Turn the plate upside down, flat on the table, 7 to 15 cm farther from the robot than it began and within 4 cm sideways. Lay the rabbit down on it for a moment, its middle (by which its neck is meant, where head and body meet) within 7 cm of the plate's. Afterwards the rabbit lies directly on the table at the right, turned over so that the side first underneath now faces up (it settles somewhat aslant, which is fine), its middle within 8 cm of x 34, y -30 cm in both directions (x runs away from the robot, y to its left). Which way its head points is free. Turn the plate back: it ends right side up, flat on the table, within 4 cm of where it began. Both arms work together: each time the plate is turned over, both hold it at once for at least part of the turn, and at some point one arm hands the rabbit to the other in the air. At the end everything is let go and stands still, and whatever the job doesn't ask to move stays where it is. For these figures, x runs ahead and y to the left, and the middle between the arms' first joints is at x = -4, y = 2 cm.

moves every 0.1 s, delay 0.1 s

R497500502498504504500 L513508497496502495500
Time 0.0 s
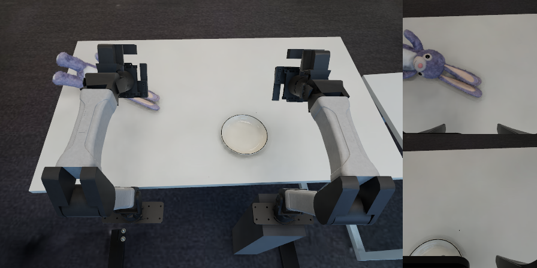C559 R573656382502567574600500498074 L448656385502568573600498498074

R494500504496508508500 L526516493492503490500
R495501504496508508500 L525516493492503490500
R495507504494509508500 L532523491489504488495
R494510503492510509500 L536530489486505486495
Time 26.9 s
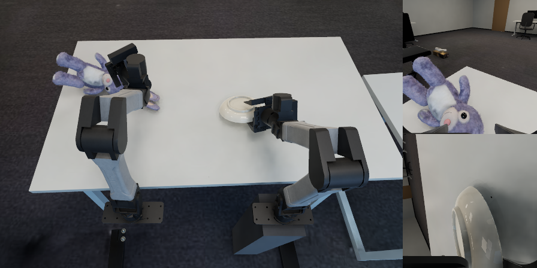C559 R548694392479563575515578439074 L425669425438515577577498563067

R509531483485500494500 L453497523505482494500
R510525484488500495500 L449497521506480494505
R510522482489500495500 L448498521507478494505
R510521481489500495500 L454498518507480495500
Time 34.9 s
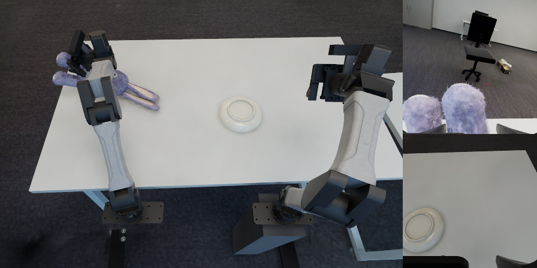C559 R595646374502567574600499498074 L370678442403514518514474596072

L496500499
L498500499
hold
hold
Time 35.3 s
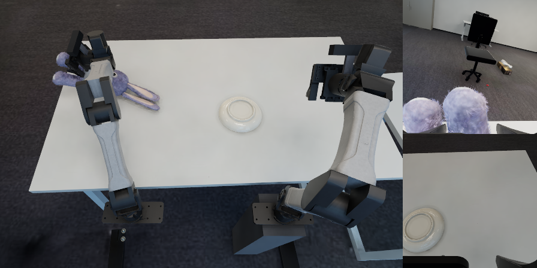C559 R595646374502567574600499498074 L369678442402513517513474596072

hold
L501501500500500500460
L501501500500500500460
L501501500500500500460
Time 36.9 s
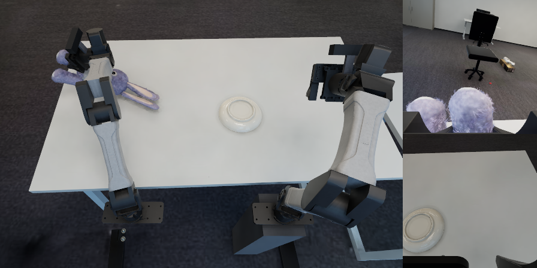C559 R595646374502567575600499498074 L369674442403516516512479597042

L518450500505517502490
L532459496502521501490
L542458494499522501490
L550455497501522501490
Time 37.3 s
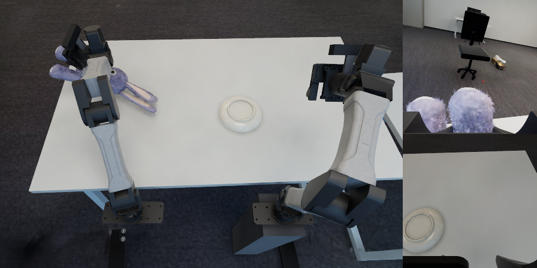C559 R595646374502567575600499498074 L373670441405516528524478595042

L556458499502521501490
L556462498502519501490
L554467496502517502490
L537471494503512502490
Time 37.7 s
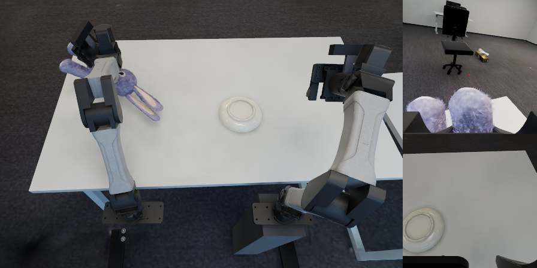C559 R595646374502567575600499498074 L389666442412517544540478589042

L537472492502511501490
L539472491502511501490
L546470490503512501490
L538469492503511501490
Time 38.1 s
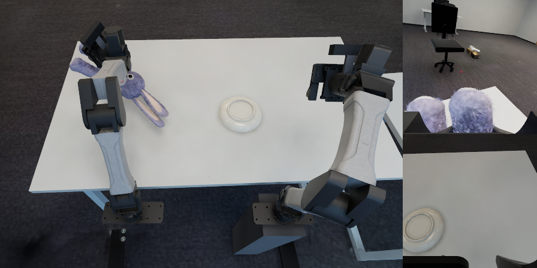C559 R595646374502567575600499498074 L398666441415517550546479586042

L540469491504511501490
L540471489504510501490
L545473487503510501490
L536474490503509501490
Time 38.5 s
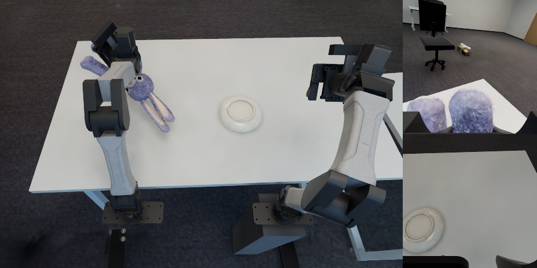C559 R595646374502567575600499498074 L412664441421518559555480581042

L537474489503508501490
L537474487503508501490
L542475486503509501490
L533475487503507500490
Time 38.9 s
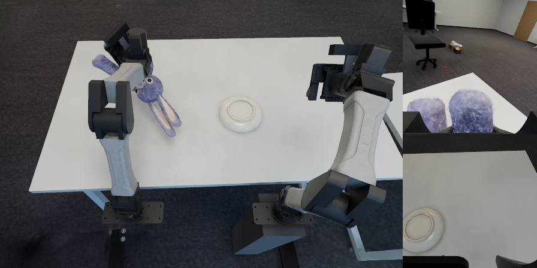C559 R595646374502567575600499498074 L424664441426518565562480576042

L534475486503507500490
L534476485503506500490
L539477483503507500490
L532478485503506500490
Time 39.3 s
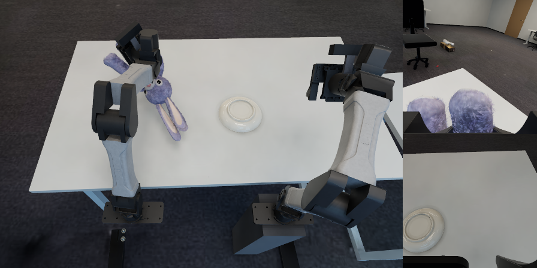C559 R595646374502567575600499498074 L434663441430518570567480572042

L533479485503506500490
L533479484503506500490
L538479483503506499490
L530479484503505499490
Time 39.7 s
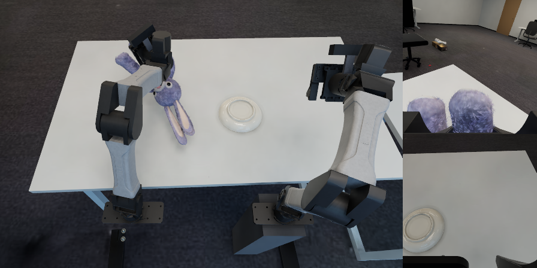C559 R595646374502567575600499498074 L448663440436518575573482566042

L531478485504505499490
L532477485504505499490
L537477484504506499490
L529477486504505498490
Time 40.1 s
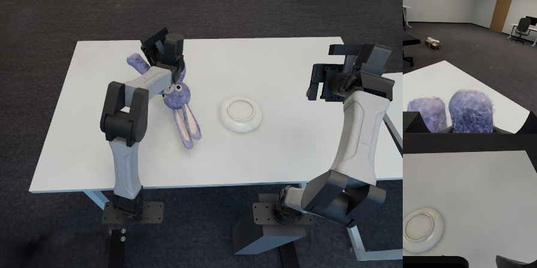C559 R595646374502567575600499498074 L458663439440519578576482562042

L531476487504506498490
L532476488504506498490
L538474489505506498490
L531473491505505497490
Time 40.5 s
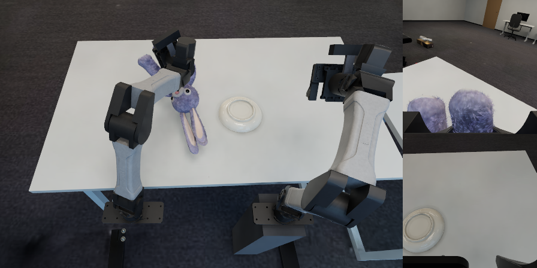C559 R595646374502567575600499498074 L469664437446520582580484557042

L533473493505505497490
L535477494505506497490
L541480494504507498490
L533485495503506498490
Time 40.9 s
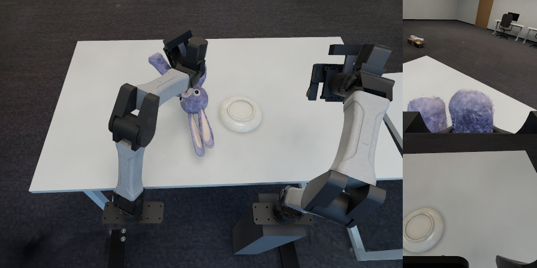C559 R595646374502567575600499498074 L480661435451519585584482552042

L535489495502506498490
L536491495502506499490
L542491495502507498490
L533490494502506499490
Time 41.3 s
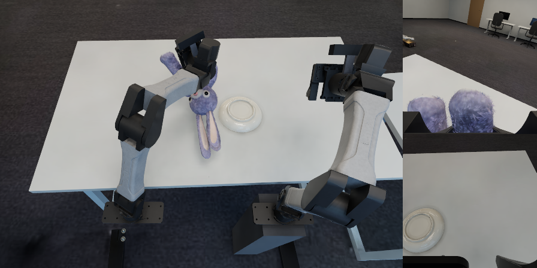C559 R595646374502567575600499498074 L493661435458519589587482545042

L535489494502506498490
L536488495502507498490
L542488495502508498490
L534489494502507498490
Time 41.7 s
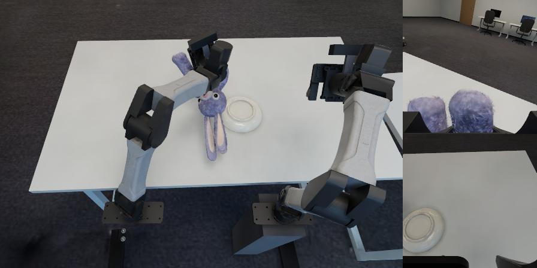C559 R595646374502567575600499498074 L503661434463519591590482540042

L536491494501508498490
L538491494501508499490
L545491495501510498490
L536490494501509498490
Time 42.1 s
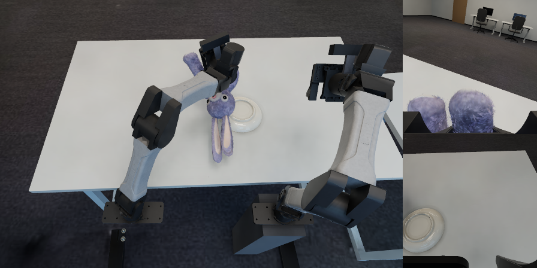C559 R595646374502567575600499498074 L514662433469519593592482534042

L538491493501510498490
L540491494501511498490
L547491494501513498490
L538492493500512499490
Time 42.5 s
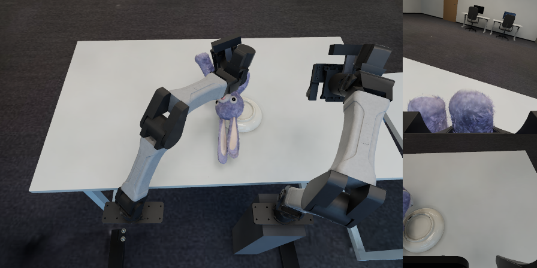C559 R595646374502567575600499498074 L525662432477519595594481527042

L537493493500513500490
L534492494500513500490
L533491495500513500490
L532491494500513500490
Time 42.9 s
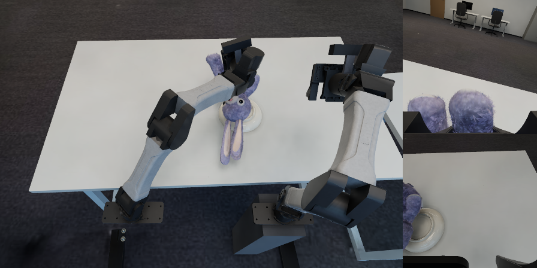C559 R595646374502567575600499498074 L536663432487521597596480517042

L529491493500512500490
L523491494500510500490
L520491494500511500490
L518491495501512500490
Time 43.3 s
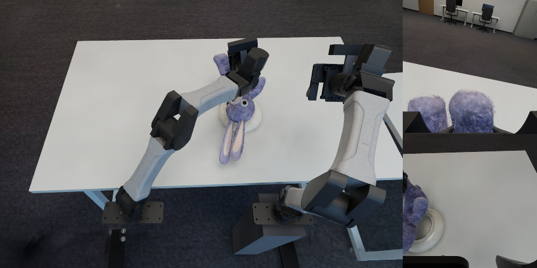C559 R595646374502567574600499498074 L541664431494522597597480510042

L518492495501513501490
L517493495501513501490
L515496494500513501490
L514498494500513501490
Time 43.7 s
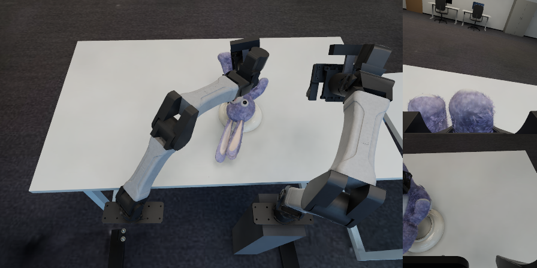C559 R595646374502567574600499498074 L546663431503521598598479501042

L510499494500510502490
L506500494499507502490
L503499495500505502490
L501498495500504502490
